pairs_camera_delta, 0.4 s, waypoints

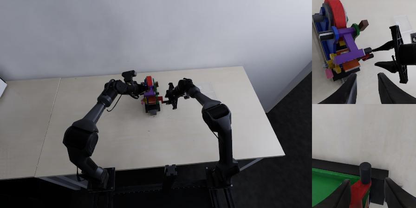R 73 -26 1107, -37 33 87, 13 95 -30, 39. L -68 -73 947, 50 -1 87, 87 -7 -50, 26. Camera 1005, -1 -54 -84

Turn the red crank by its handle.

R: position x=-12 y=+11 z=+33 rotation rx=+0.0 ry=+0.1 rz=-0.1 grip=+1 | L: rotation rx=+0.0 ry=+0.0 rz=-0.1 grip=-1
